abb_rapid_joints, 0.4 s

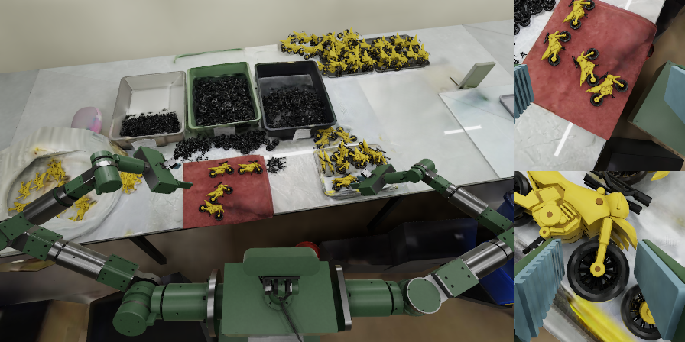R joints 4 24 -10 -102 96 50 -10, 505 -398 52, 39 39 -83, 70 -72 -1, 46. L joints -53 30 9 -120 -127 73 -7, 389 299 324, 32 -49 -81, -84 -54 -1, 86. Camera -110 46 1136, 53 0 -85, -2 -100 -1
T_ROB_R: MoveAbsJ [3.8,24.4,-10.0,-102.5,95.9,49.9,-9.9], vmax, fine, tool0;
T_ROB_R: g_MoveTo 46.0;
T_ROB_L: MoveAbsJ [-52.6,30.3,9.4,-119.6,-127.2,72.5,-6.9], vmax, fine, tool0;
T_ROB_L: g_MoveTo 85.7;

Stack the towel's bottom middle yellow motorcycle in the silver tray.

T_ROB_R: MoveAbsJ [7.0,25.4,-7.7,-101.8,100.4,55.5,-13.7], vmax, fine, tool0;
T_ROB_R: g_MoveTo 49.2;
T_ROB_L: MoveAbsJ [-52.4,30.3,9.5,-119.8,-127.1,72.5,-6.9], vmax, fine, tool0;
T_ROB_L: g_MoveTo 86.0;
